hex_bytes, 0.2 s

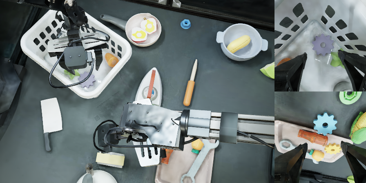R 53 651 79, 27 96 -5, -11 8 99, 61. L -153 668 283, 3 91 -41, -98 -5 -20, 60. Camera 719, 0 95 31, 100 0 0

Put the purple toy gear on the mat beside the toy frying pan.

8008008008008008000007C57EE8C1800800800000
